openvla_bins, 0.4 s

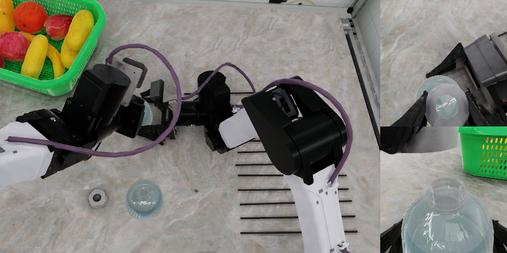R -120 -28 768, -100 0 7, 3 -90 44, 79. L -115 -52 683, 25 -32 91, 92 37 -13, 33. Camera 708, 9 -45 -89

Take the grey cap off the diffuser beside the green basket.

128 128 128 127 127 127 107 98 148 134 115 145 180 0
